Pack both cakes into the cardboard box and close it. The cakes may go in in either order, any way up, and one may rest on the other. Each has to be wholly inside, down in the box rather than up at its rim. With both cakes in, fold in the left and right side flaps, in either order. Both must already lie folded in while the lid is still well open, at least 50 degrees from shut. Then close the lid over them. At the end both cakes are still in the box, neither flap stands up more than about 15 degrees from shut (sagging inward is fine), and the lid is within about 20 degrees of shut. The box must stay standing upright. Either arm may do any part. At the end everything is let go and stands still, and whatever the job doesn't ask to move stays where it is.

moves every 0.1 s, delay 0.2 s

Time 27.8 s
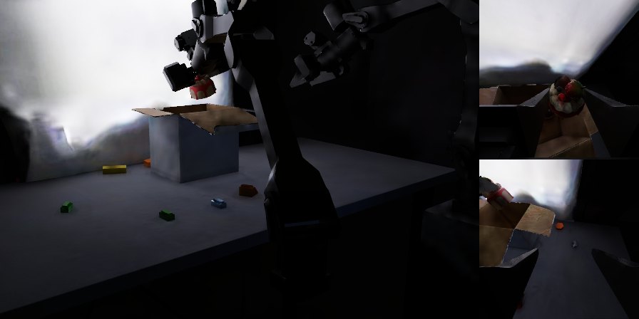C513 R543526574442563552567500574086 L475522568479550584585468541049

L500513504498499500500
L500514505
L500513505
L499514505
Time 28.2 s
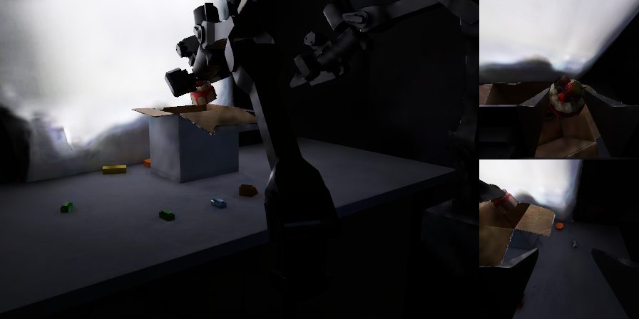C513 R543526574442563552567500574086 L475527569478551583585469542049

L500513505499501500500
L499513505
L499512505499502500500
L500508503
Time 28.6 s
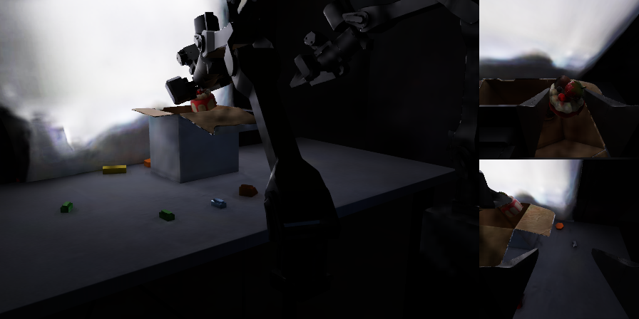C513 R543526574442563552567500574086 L475532571478552582585469542049

L500506503500503500500
L499509503
L500508503500502500500
L499508502500503500500
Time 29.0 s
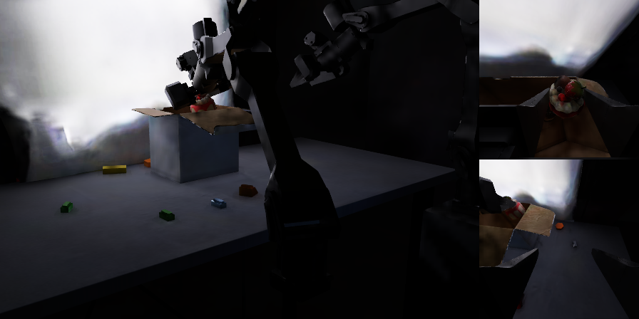C513 R543526574442563552567500574086 L475535572480553583586469540049

L500508502500503500500
L499507502500503500500
L500507502
L500505502500502500500
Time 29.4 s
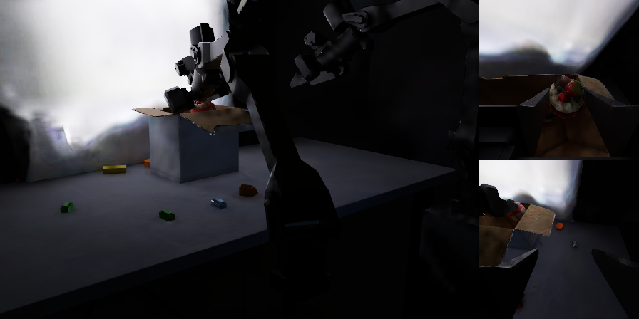C513 R543526574442563552567500574086 L475538573484552584588469537049

L500505502500503500500
L499505502
L499504502500502501500
L499504502500502501500
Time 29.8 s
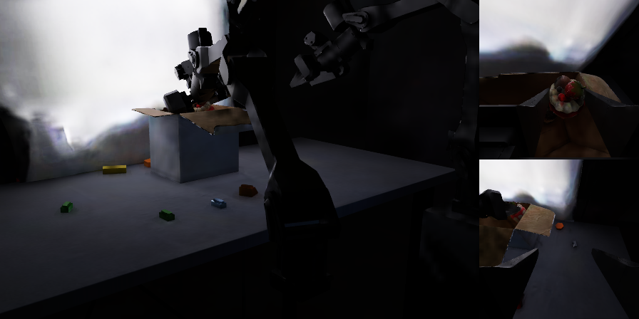C513 R543526574442563552567500574086 L475540574486553584589469534049

L499503501
L500504501500502500500
L499505501500503500500
L500506501500503500500
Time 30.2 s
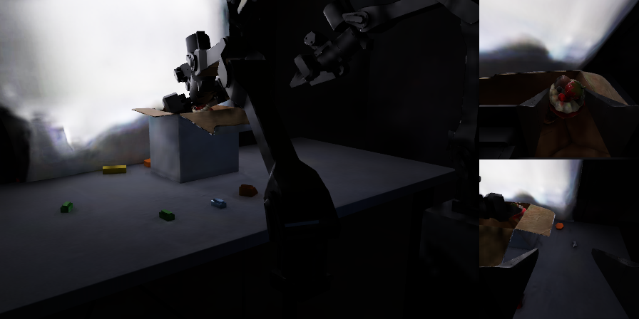C513 R543526574442563552567500574086 L475542575488553584590470532049

L500504502501503500500
L500505502
L499505501500502500500
L500503500
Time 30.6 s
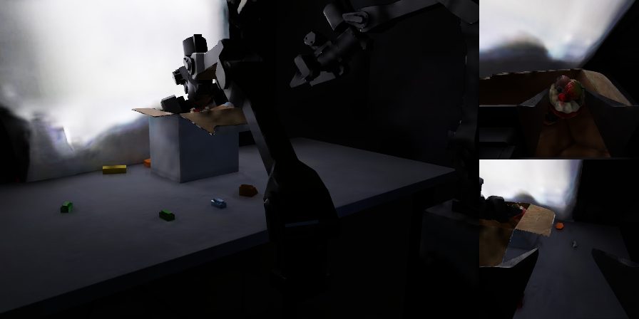C513 R543526574442563552567500574086 L474543575491552585591469529049

hold
hold
hold
hold
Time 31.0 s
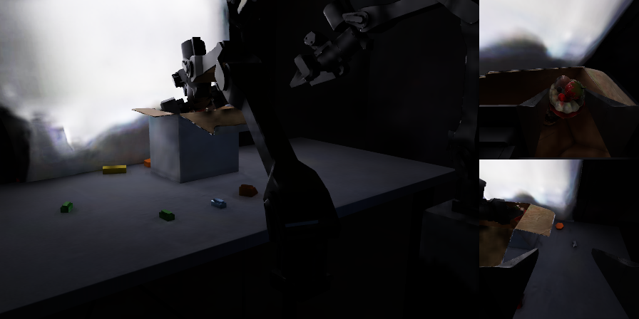C513 R543526574442563552567500574086 L474545575492552585591469527049

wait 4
L500499500500500500514
L500499500500500500514
L500500501500500500509
hold
hold
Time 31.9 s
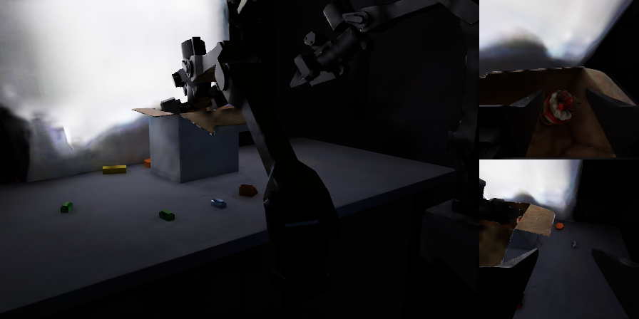C513 R543526574442563552567500574086 L474544575492552585591469527064

hold
hold
hold
hold
L500494498500497500500
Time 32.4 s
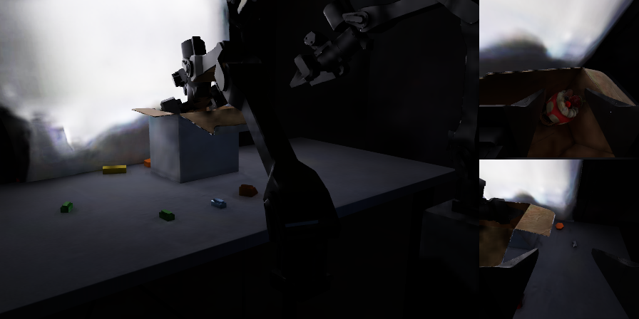C513 R543526574442563552567500574086 L474545576492552585591469527063

L500488496500494499500
L502488495499494499500
L501488495500494499500
L501490496499495500500
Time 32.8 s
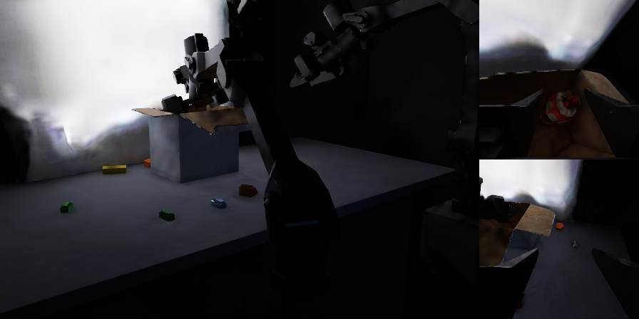C513 R543526574442563552567500574086 L474542575488552584590469532063

L502489496499495500500
L501487495500495500500
L501488495501496499500
L500488495501497499500
